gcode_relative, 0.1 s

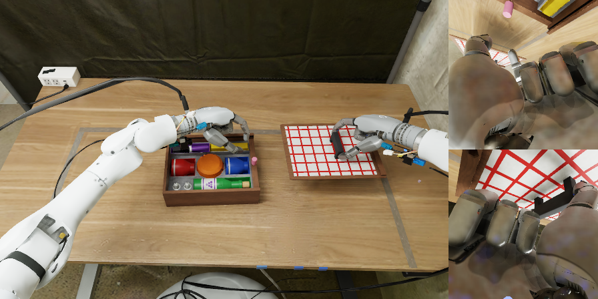R 584 -349 149, 1 39 -92, -100 -1 -1, 66, tips -72 -126 229, -71 -209 229, -31 -147 129, -10 -149 125, 9 -156 118. L 580 -67 163, -22 -55 -80, 91 -42 4, 31, tips -52 144 218, -50 184 219, -20 149 122, 1 151 118, 20 157 110. Camera 26 -13 889, 59 0 -80, -1 -100 0

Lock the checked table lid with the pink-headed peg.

T1 G91 G1 X0.8 Y-0.8 Z-0.7 A-0.2 B-0.1 C-0.1 S22.8
T2 G91 G1 X1.3 Y-1.6 Z-5.3 A0.8 B-0.3 C-0.4 S33.4
